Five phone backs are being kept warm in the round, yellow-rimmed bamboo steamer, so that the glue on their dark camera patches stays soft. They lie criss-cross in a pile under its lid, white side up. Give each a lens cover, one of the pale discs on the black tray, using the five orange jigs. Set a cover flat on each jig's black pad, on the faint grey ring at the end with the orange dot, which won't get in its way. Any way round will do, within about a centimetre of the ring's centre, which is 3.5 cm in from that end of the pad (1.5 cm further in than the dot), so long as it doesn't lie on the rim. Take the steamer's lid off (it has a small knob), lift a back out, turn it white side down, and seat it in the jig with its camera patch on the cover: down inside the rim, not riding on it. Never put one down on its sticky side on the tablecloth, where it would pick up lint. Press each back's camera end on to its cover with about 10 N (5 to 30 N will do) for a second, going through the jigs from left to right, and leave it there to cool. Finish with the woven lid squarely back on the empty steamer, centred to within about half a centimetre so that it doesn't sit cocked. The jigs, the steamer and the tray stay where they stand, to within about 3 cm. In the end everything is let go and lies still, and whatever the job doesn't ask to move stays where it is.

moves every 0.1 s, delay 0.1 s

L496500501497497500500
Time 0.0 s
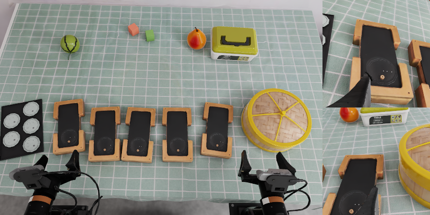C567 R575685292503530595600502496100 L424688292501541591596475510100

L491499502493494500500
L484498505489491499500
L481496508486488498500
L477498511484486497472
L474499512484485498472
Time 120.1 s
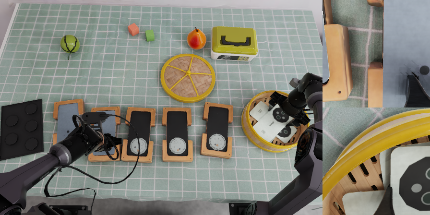C567 R609710334501600501568500427073 L450711307497597524600501507021

R502451503511500496490 L513466494495491491500
R502447502511499495490 L520467493493487486500
R495454498510492498490 L524470491492485483500
R488461495509484501490 L527471491492485481500
R481470493508478503490 L529470491492486480540
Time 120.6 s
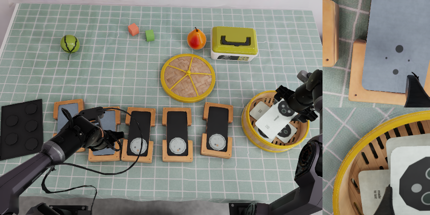C567 R607695335502599514573508432073 L457700304509599514596487525021

R478477491507476504490 L530468492491486479540
R477480490507476503490 L531466492491487479540
R478480490508476503490 L531465493492488479540
R479479491509476502490 L532463493492488478527
R480479492510476502490 L532461494492488477511
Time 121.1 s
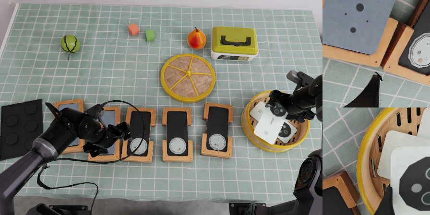C567 R596690331489597520590519460073 L469690301533594505584468544092

R480479492511476502490 L532459494492489477500
R481479493512477502490 L532458495492490477500
R481479493513477502490 L531456495493491476500
R481479493514477501490 L530455495493492476500
R480479493515478501490 L529454496494492476500
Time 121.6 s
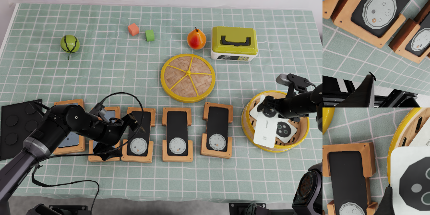C567 R587686328476593528596527493073 L481677299558581501564453561094

R480479493516478501490 L528453496494493476500
R480479493516478500490 L527451497495494476500
R480479493517479500490 L526450497495495476500
R479478493518479499490 L524449497495495476500
R479477493518480499490 L523448497496495476500
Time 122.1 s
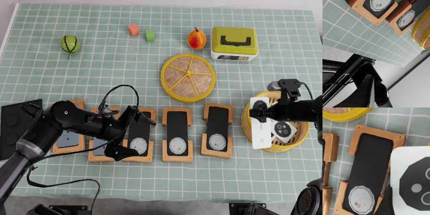C567 R578682325464586536592528526073 L492662298579561501543444571094

R478476494519480498490 L521447497496496476500
R476475494519480498490 L520446497497497475500
R474474493520481497490 L518446497498497476500
R472473493520481497490 L516447496498498477500
R469471492520481497490 L512454496500499480500
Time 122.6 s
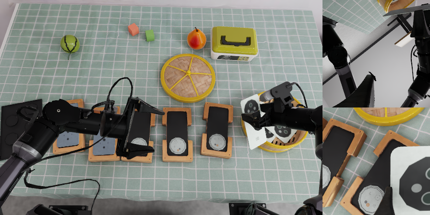C567 R569675322454577545582518554073 L500645297593537503521442579094

R468470493521481497490 L509460496501499483500
R466469491521481497490 L506471496502500488500
R465468490521481497490 L503480495503500493500
R464468489520482497490 L502487496503501496500
R464468488519483497490 L501489496503501497500
